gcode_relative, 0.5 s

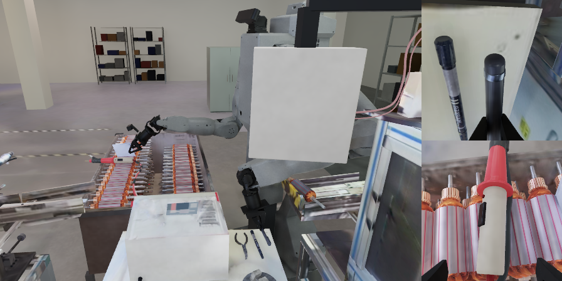R 687 -284 164, 69 -22 -69, -32 -95 -2, 67. L 277 447 60, -22 28 -93, -94 19 28, 10. Camera 765 1237 747, -32 -88 -34, -94 34 0

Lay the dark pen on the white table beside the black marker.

T1 G91 G1 X0.0 Y0.0 Z0.0 A0.0 B0.0 C0.0 S68.1
T2 G91 G1 X-2.4 Y3.3 Z-21.6 A-0.3 B1.8 C0.4 S0.0
